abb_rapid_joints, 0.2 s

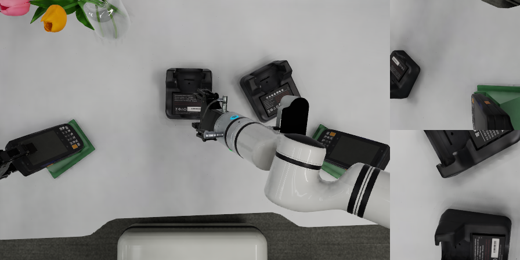R joints 58 97 -154 -71 -128 -37 -15, 411 -19 104, 35 35 -87, -93 5 -35, 54. L joints -10 -67 120 72 63 48 -6, 328 314 145, 33 -49 -80, -45 67 -59, 60. Camera 296 -4 878, 10 -1 -99, -3 -100 0
T_ROB_R: MoveAbsJ [58.2,96.6,-154.1,-71.4,-127.5,-37.0,-15.4], vmax, fine, tool0;
T_ROB_R: g_MoveTo 53.9;
T_ROB_L: MoveAbsJ [-9.7,-66.8,119.9,71.9,63.0,47.9,-6.2], vmax, fine, tool0;
T_ROB_L: g_MoveTo 60.1;

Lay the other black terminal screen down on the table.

T_ROB_R: g_MoveTo 53.8;
T_ROB_L: MoveAbsJ [-10.1,-67.5,120.2,71.3,63.3,47.3,-6.3], vmax, fine, tool0;
T_ROB_L: g_MoveTo 20.2;
